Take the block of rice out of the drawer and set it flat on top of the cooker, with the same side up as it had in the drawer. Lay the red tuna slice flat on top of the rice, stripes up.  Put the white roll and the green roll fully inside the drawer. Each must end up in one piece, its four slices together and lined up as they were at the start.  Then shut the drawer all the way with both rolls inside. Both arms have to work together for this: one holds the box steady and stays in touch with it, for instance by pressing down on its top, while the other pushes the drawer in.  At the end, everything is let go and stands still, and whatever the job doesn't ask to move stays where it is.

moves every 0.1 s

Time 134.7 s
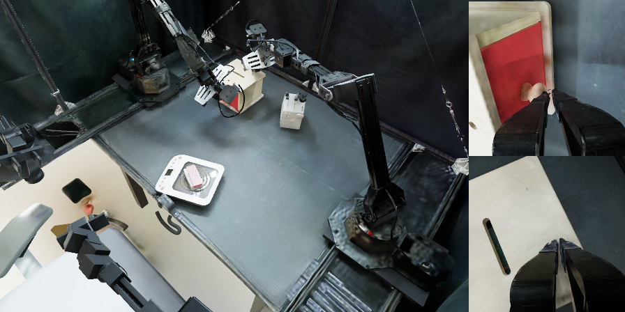C551 R516668499472576558590500544000 L486682474531588537441548435000

R499507498 L501499503
R499506498 L501499503
R498506497 L501499503
R499507497 L501499502
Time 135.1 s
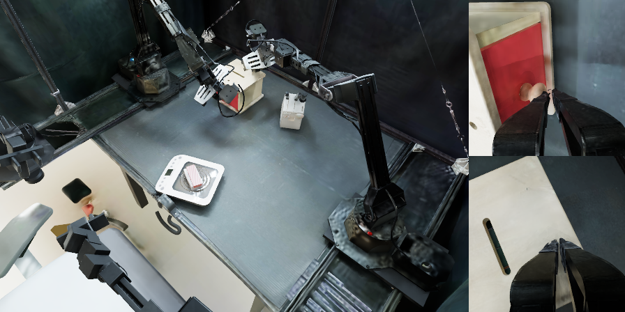C551 R516668499472576558590500544000 L486682474531588536440548436000

R499506498 L501499502
R498507497 L501500502
R499507498 L501500502
R498507497 L501500502
R498506497 L501500502
R499506498 L501500502
R498507497
R499506498
R499506498
R499506498 L501500503
R498506497 L502500503
R499505498 L502500503
R499506497 L502500503
R499506497 L494497492500500500500
R499506498 L486494481500501500500
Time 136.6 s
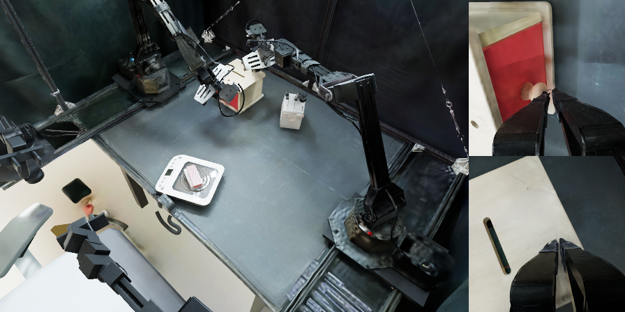C551 R516668499472576558590500544000 L486681474531587537441548436000

R497494498500499500540 L475488468
R497482499500499500540 L468483453498503500500
R497470499500499500540 L470484455497503500540
R495457500501499501520 L475488466497502500540
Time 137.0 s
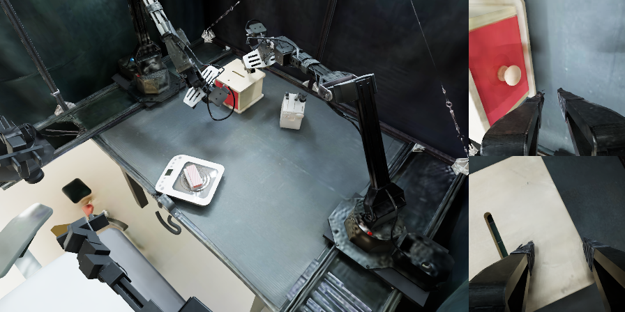C551 R516666497473579555590500544046 L478677465531587538441549436020

R496456503503500501507 L484494479498500500539
R499460503503500502500 L489497484498501501519
R501470503503500502500 L492498486498501501507
R502475504504500502500 L493499486498502500500
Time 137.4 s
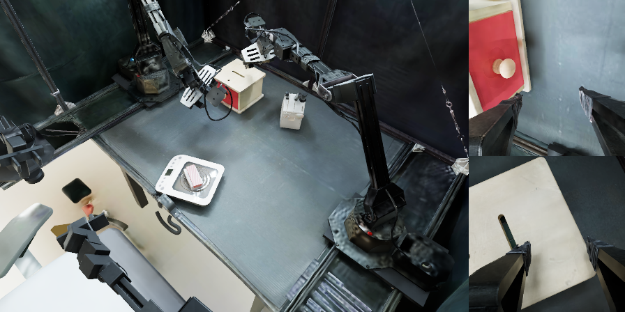C551 R516662497473580554589500545049 L476675464530587539442549436048

R501476505505500501500 L494500487497502500500
R501475506505500502500 L494500486497502500500
R501475506505500502500 L495500489
R502476506505500502500 L497499493
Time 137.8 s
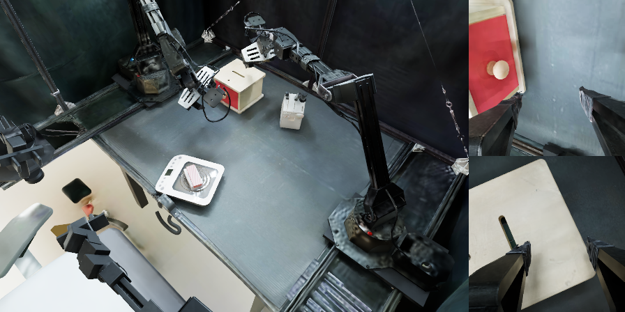C551 R515661497473579554589500545049 L475675461531588537441548435049

R501478504504500502500 L499500497
R500481503503500501500
R501484502503500501500
R503489502
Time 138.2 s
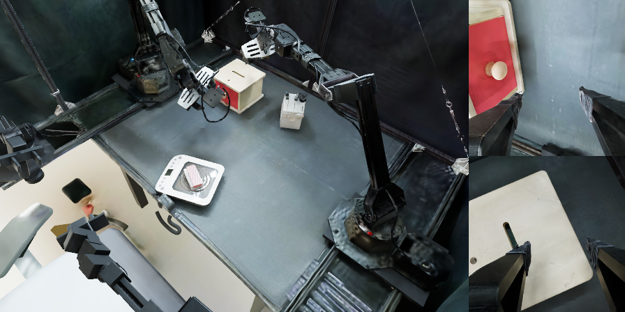C551 R515656498472577556589500545049 L475675461531588537441548435049

R502495501
R502501500
R502502500
R502502500
R502502500
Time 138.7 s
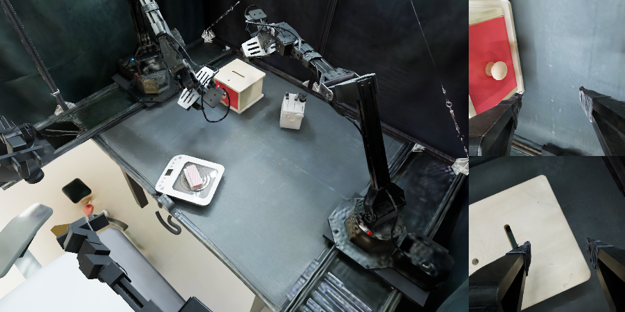C551 R515655498471577557589500545049 L475675461531588537441548435049

hold
hold
R500502500
R500502499
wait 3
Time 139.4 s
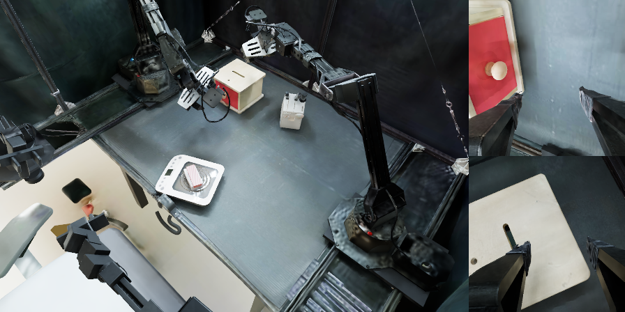C551 R515656498472577557589500545049 L475675461531588537441548435049

hold
hold
hold
hold
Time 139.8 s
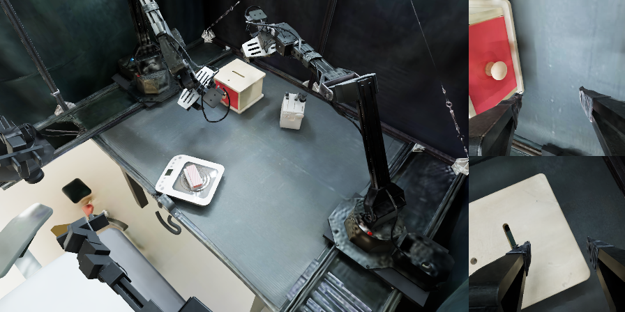C551 R515656498472577557589500545049 L475675461531588537441548435049

hold
hold
hold
hold
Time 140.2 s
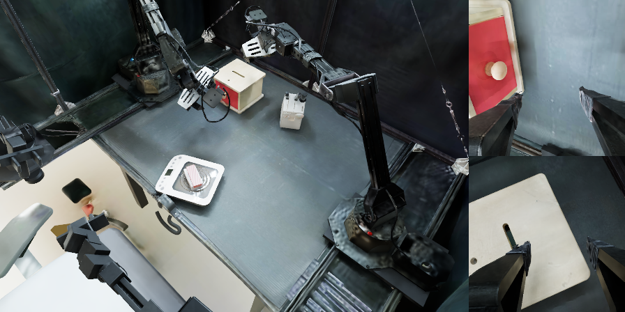C551 R515656498472577557589500545049 L475675461531588537441548435049

done
